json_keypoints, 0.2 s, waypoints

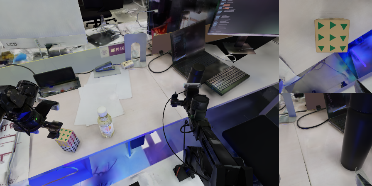R 278 -435 152, 88 -37 -28, -39 -92 -2, 87. L 298 188 191, 7 -5 -100, -59 -81 0, 87. Camera -109 -6 750, 60 -28 -75, -41 -91 1
{"right": {"points": [172.0, -390.6, 185.9, 299.1, -386.0, 152.8, 257.0, -484.5, 150.8]}, "left": {"points": [289.0, 194.9, 310.1, 266.2, 145.2, 190.7, 328.9, 231.5, 190.5]}}

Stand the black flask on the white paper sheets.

{"right": {"points": [182.2, -415.3, 194.1, 309.3, -421.7, 161.0, 258.8, -516.6, 160.0]}, "left": {"points": [288.9, 194.9, 310.1, 265.8, 144.8, 190.6, 329.2, 232.0, 190.5]}}
